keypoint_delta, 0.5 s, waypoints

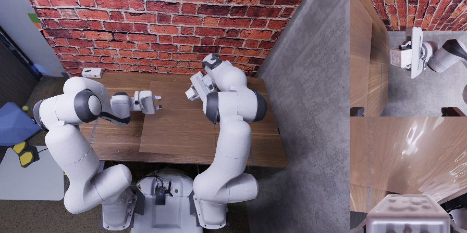R 130 920 711, -74 62 -27, 36 2 -93, 52. L -75 905 628, 100 -1 7, -1 -100 -1, 77. Camera 1111, 2 86 51, 100 -2 0

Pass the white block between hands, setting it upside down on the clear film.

R500487542584571526579569535 L495496492502497497500506494
